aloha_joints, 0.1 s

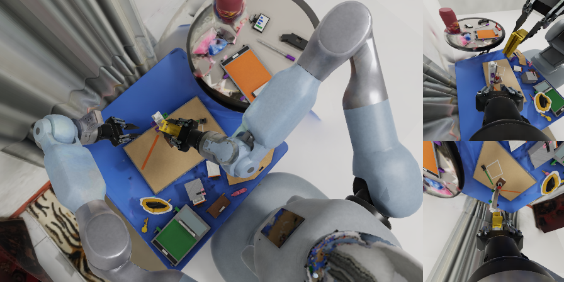R joints 47 61 -91 126 -58 -5 -64, 499 1 324, 76 20 -62, -36 92 -14, 32. L joints -28 -76 93 -30 -59 -19 83, 584 69 199, -30 -49 -82, -90 43 7, 24. Camera 267 52 1304, 10 -11 -99, -73 -69 0
[-0.491, -1.329, 1.627, -0.526, -1.038, -0.329, 1.449, 0.23, 0.828, 1.067, -1.588, 2.191, -1.012, -0.087, -1.123, 0.31]

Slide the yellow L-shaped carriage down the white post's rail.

[-0.491, -1.329, 1.628, -0.526, -1.038, -0.329, 1.449, 0.23, 0.773, 1.131, -1.514, 2.128, -0.909, -0.161, -1.232, 0.00]
